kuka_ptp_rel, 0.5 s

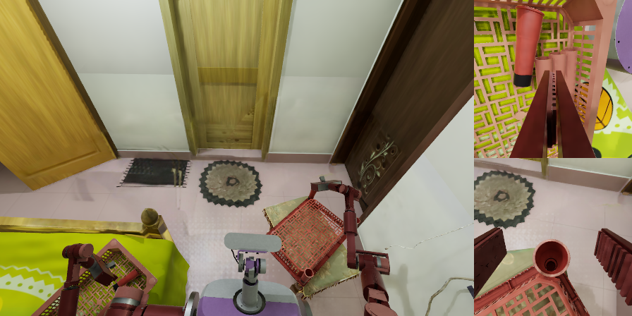R joints -11 66 86 -51 39 58 -29, 856 -456 236, 67 15 -73, 23 -97 1, 68. L joints 57 53 -113 -106 -56 119 36, 208 650 214, -4 -26 -96, -58 -78 24, 0. Camera -83 31 1427, 69 4 -72, 7 -100 1

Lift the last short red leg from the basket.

R: GRIP(68.1)
L: PTP_REL {A1 0.58, A2 -1.51, A3 3.40, A4 4.09, A5 -0.24, A6 -4.37, A7 4.27}
L: GRIP(56.1)
